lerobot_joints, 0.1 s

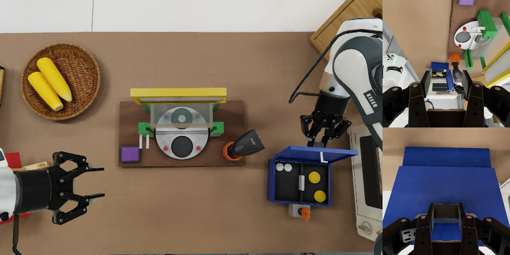R joints -23 59 48 -49 -19 44 25, 523 -356 135, -81 8 -58, -8 -100 -3, 35. L joints 18 -25 -17 -126 -46 98 -80, 437 225 311, 3 -60 -80, 100 5 0, 53. Camera 484 11 870, 13 1 -99, -1 -100 -1
{"right_j1.pos": -23.2, "right_j2.pos": 58.9, "right_j3.pos": 47.6, "right_j4.pos": -49.1, "right_j5.pos": -19.3, "right_j6.pos": 44.3, "right_j7.pos": 24.6, "right_grip.pos": 40, "left_j1.pos": 17.6, "left_j2.pos": -24.8, "left_j3.pos": -17.3, "left_j4.pos": -126.5, "left_j5.pos": -45.6, "left_j6.pos": 98.1, "left_j7.pos": -80.1, "left_grip.pos": 61}

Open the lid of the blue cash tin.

{"right_j1.pos": -23.2, "right_j2.pos": 59.0, "right_j3.pos": 47.5, "right_j4.pos": -49.5, "right_j5.pos": -19.1, "right_j6.pos": 43.8, "right_j7.pos": 24.9, "right_grip.pos": 0, "left_j1.pos": 17.6, "left_j2.pos": -24.8, "left_j3.pos": -17.3, "left_j4.pos": -126.5, "left_j5.pos": -45.6, "left_j6.pos": 98.1, "left_j7.pos": -80.1, "left_grip.pos": 61}
